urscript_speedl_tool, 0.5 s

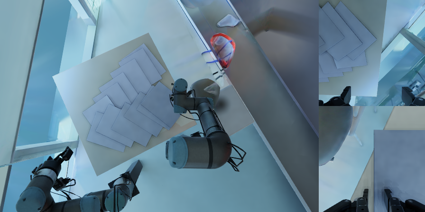R 119 1268 235, 0 100 0, -62 0 -79, 30. L -476 867 -121, -22 89 39, -87 -1 -49, 88. Camera 1286, 0 99 12, 100 0 0

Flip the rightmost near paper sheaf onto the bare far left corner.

speedl(in_tool([0.000, -0.001, 0.001, 0.00, 0.00, -0.01]), a=5) # right
rq_move(255) # right
speedl(in_tool([-0.001, -0.034, 0.002, 0.01, 0.04, -0.07]), a=5) # left
rq_move(0) # left
